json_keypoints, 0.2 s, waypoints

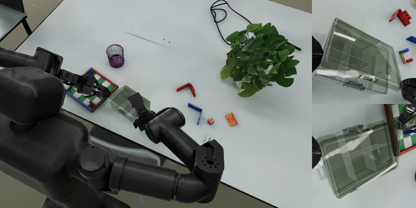R 357 -158 87, 39 46 -80, 84 -53 10, 0. L 399 34 83, 37 -61 -70, -93 -16 -34, 0. Camera -166 -492 1236, 46 23 -86, 44 -90 0
{"right": {"points": [310.9, -213.2, 183.0, 348.9, -152.7, 86.1, 365.7, -163.3, 88.1]}, "left": {"points": [354.6, 107.4, 167.6, 389.3, 32.5, 79.9, 407.8, 35.7, 86.8]}}

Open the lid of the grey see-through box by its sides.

{"right": {"points": [341.1, -215.0, 209.6, 365.3, -150.2, 111.0, 382.3, -160.7, 110.3]}, "left": {"points": [379.3, 97.8, 200.1, 400.9, 24.6, 107.0, 420.2, 27.5, 111.4]}}
